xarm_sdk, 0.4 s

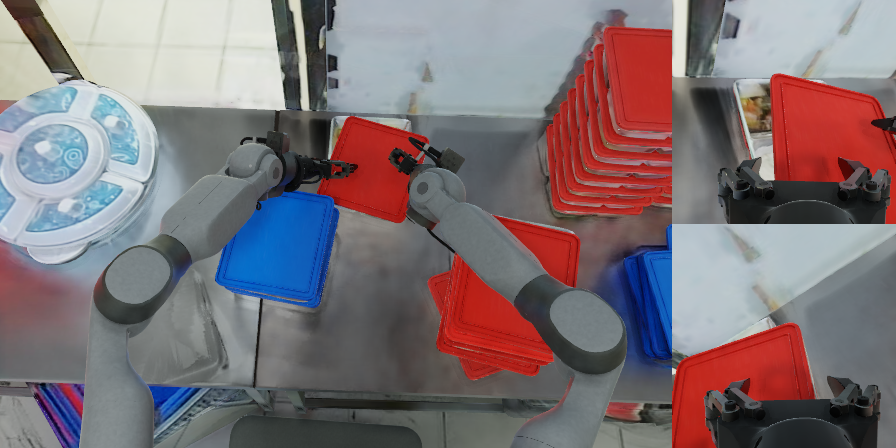R 790 -158 111, 65 8 -75, -32 -87 -37, 89. L 779 5 107, 51 -52 -68, -32 -85 42, 88. Camera 117 -35 1261, 41 3 -91, 7 -100 0
right.set_servo_cartesian([790.4, -158.3, 111.0, -153.6, -32.9, -35.3])
right.set_gripper_position(844)
left.set_servo_cartesian([778.7, 4.8, 106.5, 148.6, -37.0, -0.4])
left.set_gripper_position(837)

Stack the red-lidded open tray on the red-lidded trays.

right.set_servo_cartesian([806.1, -155.5, 104.2, -149.4, -32.7, -42.6])
right.set_gripper_position(848)
left.set_servo_cartesian([772.2, 3.2, 101.2, 145.3, -34.6, -0.5])
left.set_gripper_position(843)
